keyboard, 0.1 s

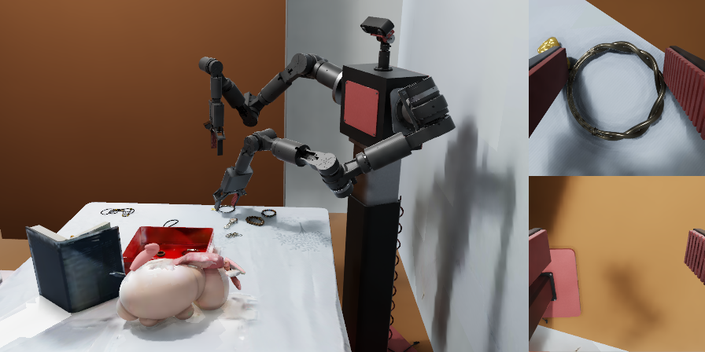R -202 711 2252, -2 100 3, -34 -3 94, 86. L -151 833 1953, -30 83 48, 84 0 54, 64. Camera 847, 0 34 94, 100 0 0

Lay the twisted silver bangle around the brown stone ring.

L> a3 r14 s8 q1 x10
